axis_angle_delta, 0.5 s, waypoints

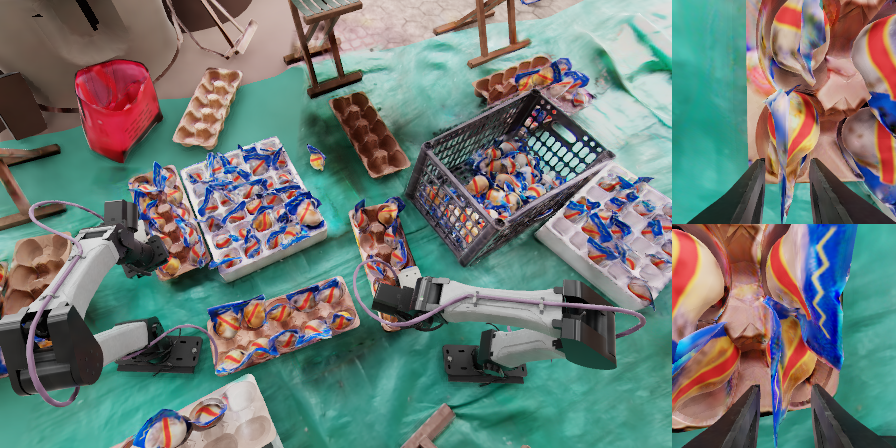R 109 -227 80, 27 -16 -95, 23 -95 22, 31. L 208 433 82, 20 -1 -98, 54 -83 12, 27. Camera -132 -14 966, 47 -1 -88, 3 -100 2

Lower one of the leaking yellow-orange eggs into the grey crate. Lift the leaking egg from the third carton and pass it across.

right position: 0.4 -0.3 -0.1; rotation: -0.65 -0.67 0.36 0.7; gripper: 0.7
left position: 0.5 -0.2 -0.1; rotation: -0.59 -0.68 -0.43 1.2; gripper: 0.4
